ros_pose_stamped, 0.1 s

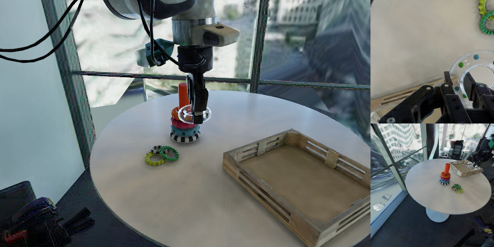R 555 -41 190, 2 -4 -100, 51 86 -2, 23. Camera 203 -438 458, 55 69 -48, 78 -63 0
pose: {position: {x: 0.5553, y: -0.0414, z: 0.1899}, orientation: {x: 0.265, y: 0.964, z: -0.015, w: 0.015}}
gripper: {position: 0.0227}

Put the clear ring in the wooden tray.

pose: {position: {x: 0.5836, y: -0.0652, z: 0.1768}, orientation: {x: 0.256, y: 0.967, z: -0.002, w: 0.000}}
gripper: {position: 0.0001}
